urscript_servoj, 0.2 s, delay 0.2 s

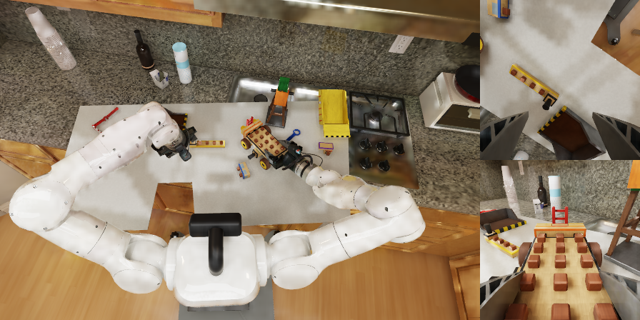R joints -114 34 71 -118 102 -37 13, 476 -215 112, 76 59 -28, 60 -80 -4, 77. L joints -68 -49 45 -110 -30 -6 -69, 418 136 224, 33 -5 -94, -52 83 -22, 66. Camera -117 -39 1085, 48 -3 -88, -3 -100 2
servoj([-1.9844, 0.5909, 1.2348, -2.0599, 1.7776, -0.6441, 0.2272]) # right
rq_move(27) # right
servoj([-1.1791, -0.8566, 0.7792, -1.9126, -0.5256, -0.1066, -1.2102]) # left
rq_move(60) # left

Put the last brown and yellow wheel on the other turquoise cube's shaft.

servoj([-2.0042, 0.5807, 1.2300, -2.0727, 1.7059, -0.6882, 0.1466]) # right
rq_move(148) # right
servoj([-1.1894, -0.8622, 0.7902, -1.9125, -0.5293, -0.1091, -1.2056]) # left
rq_move(57) # left
